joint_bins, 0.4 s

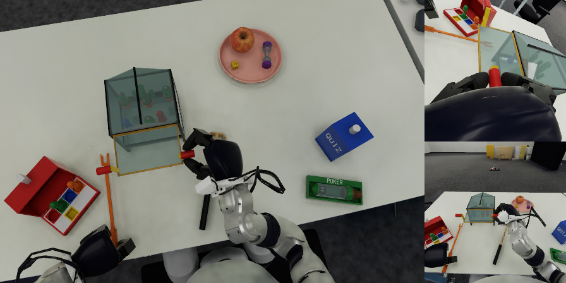R joints -28 -5 41 -24 -32 74 -5, 341 33 180, 33 79 -52, 90 -9 44, 16, tips -19 73 128, -18 95 123, -47 35 52. L joints 16 81 -17 1 85 -46 55, 186 258 31, 20 2 -98, 5 -100 -1, 14, tips 20 75 129, 16 92 128, 49 36 55. Camera 181 6 755, 30 -5 -95, -18 -98 0

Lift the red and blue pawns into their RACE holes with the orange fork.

128 128 128 128 128 128 128 1 128 128 128 128 128 128 128 128 128 207 162 172 87 96 164 119 0 128 128 128 128 128 128 128 128 128
